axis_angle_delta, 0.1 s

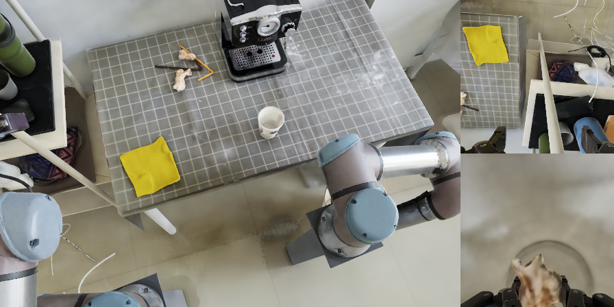R 101 -556 109, 1 14 -99, 86 -50 -7, 46. L 377 357 1158, 48 0 -88, 3 100 1, 88. Camera -25 50 1743, 33 -13 -93, -36 -93 0

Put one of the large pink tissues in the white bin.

right position: 0.0 0.1 -5.3; gripper: 0.6
left position: 0.0 0.0 0.0; gripper: 8.8
